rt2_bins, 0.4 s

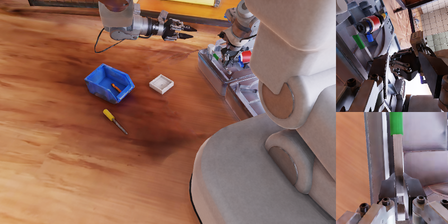R 397 -99 117, 26 0 -97, 0 -100 0, 9. L 483 19 253, -20 -94 -28, -34 -20 92, 35. Camera -350 484 867, 60 -26 -75, -40 -92 0

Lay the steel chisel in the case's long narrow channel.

0 127 128 110 128 128 128 255 128 128 128 128 128 128 168
